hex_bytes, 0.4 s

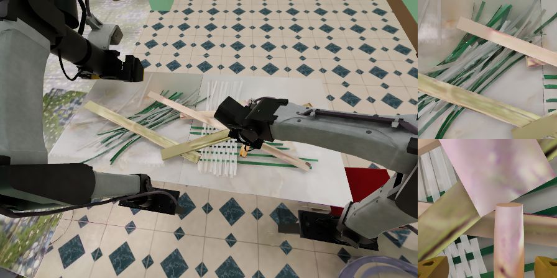R 93 516 293, 9 89 46, 92 11 -38, 55. L -269 304 379, 5 87 49, 99 2 -14, 94. Camera 619, -6 88 48, 100 7 0

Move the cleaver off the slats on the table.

7B57FD8B979F7E27D46DC800800800800800800000
